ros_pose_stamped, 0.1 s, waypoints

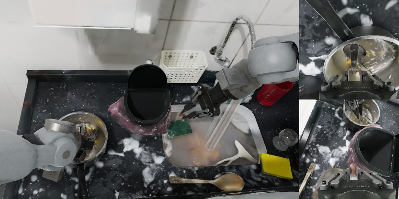R 374 -33 227, 8 42 -90, 95 25 20, 15. L 381 252 60, 44 -20 -88, 38 92 -1, 25. Camera 22 191 853, 54 -17 -83, -9 -99 14
right_pose: {position: {x: 0.3741, y: -0.0329, z: 0.2265}, orientation: {x: -0.581, y: -0.783, z: -0.198, w: 0.096}}
right_gripper: {position: 0.0154}
left_pose: {position: {x: 0.3815, y: 0.2524, z: 0.0603}, orientation: {x: 0.186, y: 0.950, z: -0.055, w: 0.244}}
left_gripper: {position: 0.0250}

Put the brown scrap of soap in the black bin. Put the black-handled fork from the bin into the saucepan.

right_pose: {position: {x: 0.3860, y: -0.0129, z: 0.2253}, orientation: {x: -0.587, y: -0.778, z: -0.201, w: 0.099}}
right_gripper: {position: 0.0078}
left_pose: {position: {x: 0.3821, y: 0.2532, z: 0.0598}, orientation: {x: 0.185, y: 0.949, z: -0.055, w: 0.247}}
left_gripper: {position: 0.0283}
